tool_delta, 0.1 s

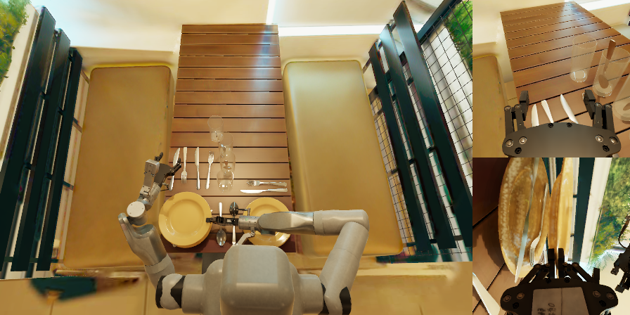R -101 1144 186, -96 25 9, -25 -97 2, 3. L -258 998 409, 29 25 93, 95 2 -30, 70. Camera 1231, 1 92 39, 100 -1 0

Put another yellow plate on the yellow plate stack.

R500503498499500500497
